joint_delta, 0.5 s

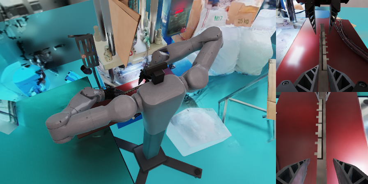R joints -155 34 136 -130 66 26 22, 261 -22 126, -2 57 -82, 100 4 0, 35. L joints -21 -4 56 -119 -52 -12 -43, 257 109 123, 3 -89 -45, -100 -4 0, 13. Camera -396 307 1159, 50 -24 -83, -43 -90 0

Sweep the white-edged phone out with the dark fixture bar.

R512495506496507509510524 L500500500500500500500487
